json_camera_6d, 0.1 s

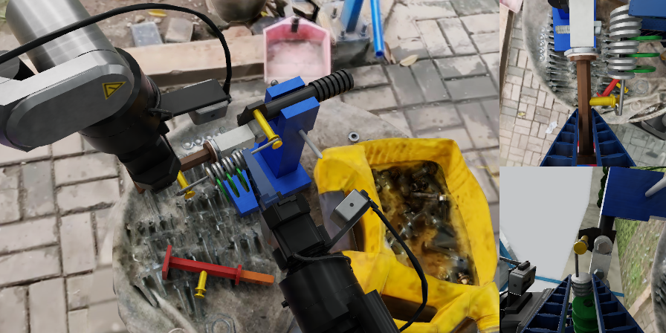R -2 -5 744, -45 -85 29, 1 32 95, 27. L -116 8 745, 16 36 92, 50 78 -39, 16. Camera 849, 7 -50 -87
{"right": {"position": [-0.002, -0.005, 0.744], "rotation": [0.895, -0.425, 0.134, 0.011, 0.323, 0.946], "gripper": 0.027}, "left": {"position": [-0.116, 0.008, 0.745], "rotation": [0.854, -0.517, 0.053, 0.495, 0.778, -0.386], "gripper": 0.016}}

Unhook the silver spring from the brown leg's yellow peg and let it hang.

{"right": {"position": [-0.003, -0.009, 0.739], "rotation": [0.900, -0.364, 0.240, -0.088, 0.387, 0.918], "gripper": 0.016}, "left": {"position": [-0.114, 0.008, 0.745], "rotation": [0.854, -0.518, 0.049, 0.495, 0.778, -0.387], "gripper": 0.000}}
